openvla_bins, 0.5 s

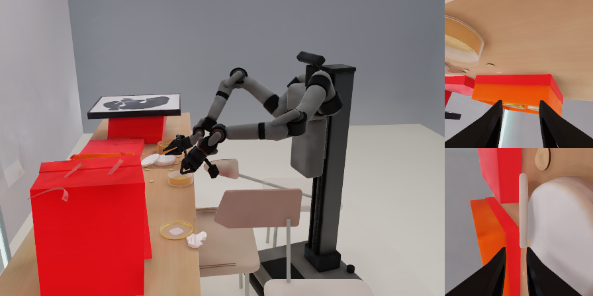R -275 20 2103, -92 39 2, 38 86 35, 19. L -152 86 1725, -58 59 57, -33 47 -82, 35. Camera 804, 0 -94 -34

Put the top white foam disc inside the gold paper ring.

119 130 134 128 129 127 59 128 128 128 128 128 128 103
